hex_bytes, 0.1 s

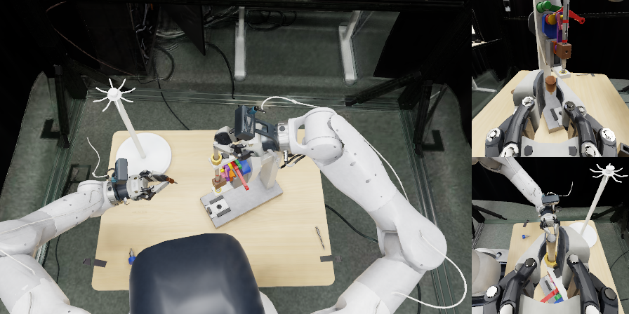R -27 764 414, -96 27 3, 3 0 100, 12. L -185 1006 420, 96 -24 16, 17 0 -99, 13. Camera 1255, 2 90 44, 100 -2 0

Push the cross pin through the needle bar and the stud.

7EC801806800800800FFF800800800800800800FFF
